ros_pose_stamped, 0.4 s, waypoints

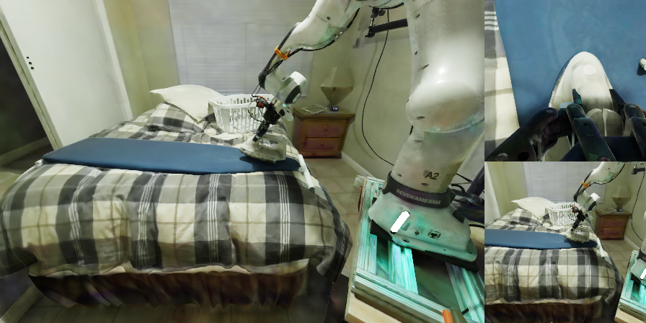R 590 -218 151, 47 25 -85, 46 -89 0, 32. Camera 150 585 493, 48 -74 -46, -84 -55 1
pose: {position: {x: 0.5904, y: -0.2181, z: 0.1515}, orientation: {x: -0.934, y: -0.224, z: -0.269, w: 0.067}}
gripper: {position: 0.0323}

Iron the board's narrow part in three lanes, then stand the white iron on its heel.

pose: {position: {x: 0.7608, y: -0.1346, z: 0.1922}, orientation: {x: -0.924, y: -0.222, z: -0.305, w: 0.069}}
gripper: {position: 0.0001}
